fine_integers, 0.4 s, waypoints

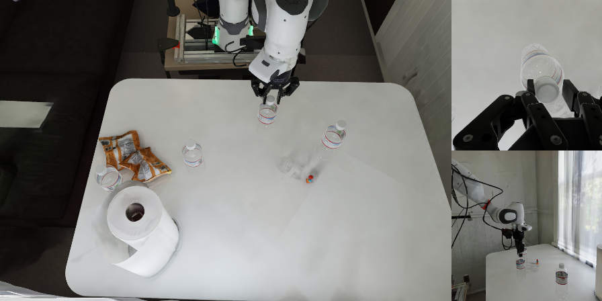R 452 107 190, 0 1 -100, 0 100 1, 39. Camera 1000 -37 924, -45 0 -89, 1 100 0
45232,10739,19044,-67,-31389,-135,3931

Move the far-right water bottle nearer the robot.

44955,10227,20465,-77,-31458,-21,3
